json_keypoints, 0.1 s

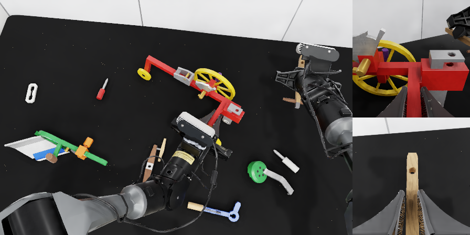R 529 -284 74, 69 -10 -72, -13 -99 1, 11. L 383 -72 99, 86 -44 -26, -46 -89 0, 12. Camera 103 -8 800, 36 3 -93, 9 -100 0
{"right": {"points": [446.7, -272.1, 160.2, 531.1, -268.7, 73.6, 526.8, -299.9, 73.9]}, "left": {"points": [280.1, -19.0, 129.9, 375.9, -86.2, 98.8, 390.5, -57.8, 98.9]}}

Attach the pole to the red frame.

{"right": {"points": [412.4, -274.7, 185.1, 496.5, -259.4, 100.2, 498.0, -279.3, 100.4]}, "left": {"points": [280.3, -18.9, 130.1, 378.7, -80.7, 98.9, 387.9, -63.0, 98.9]}}
